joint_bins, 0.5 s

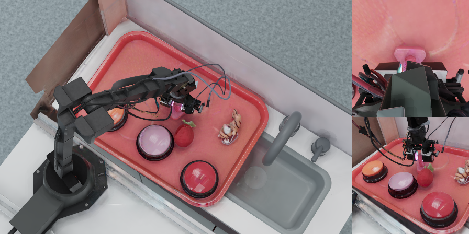R joints -14 14 29 0 47 -35, 283 -70 51, 0 0 -100, 36 -93 0, 21. Camera -36 -329 1341, 22 18 -96, 64 -77 0

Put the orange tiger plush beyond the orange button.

129 129 128 127 128 131 255
